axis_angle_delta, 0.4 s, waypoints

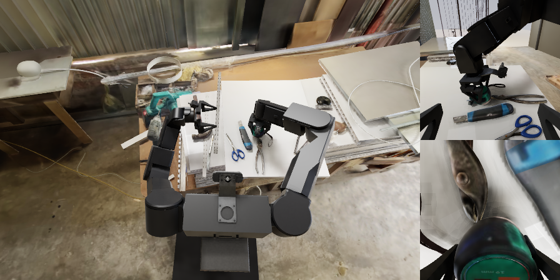R 490 -197 268, -20 -4 -98, 27 96 -9, 66. L 460 39 426, 0 -100 0, -100 0 0, 99. Camera -165 50 1281, 51 1 -86, 2 -100 0

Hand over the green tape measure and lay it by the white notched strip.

right position: -0.5 3.1 9.8; rotation: 0.97 -0.25 0.02 25.6; gripper: 2.5
left position: 0.0 0.0 0.0; rotation: 0.15 -0.61 0.78 0.1
